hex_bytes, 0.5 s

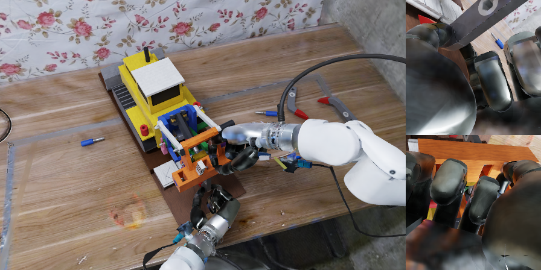R 25 666 366, -74 59 -32, 27 -18 -95, 0, tips 56 -149 234, 55 -156 234, 48 -134 149, 70 -130 139, 78 -143 115. L 11 835 397, -29 22 93, 95 -6 31, 10, tips -21 146 234, -23 164 234, -7 147 143, 14 148 139, 24 161 123. Camera 893, 0 83 56, 100 0 0

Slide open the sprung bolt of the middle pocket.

77B8438DC800800800FEB80080080080080080080080080080080080080080080080E7F08058167FF7DDFFF800800800800800800800800800800800800800800800
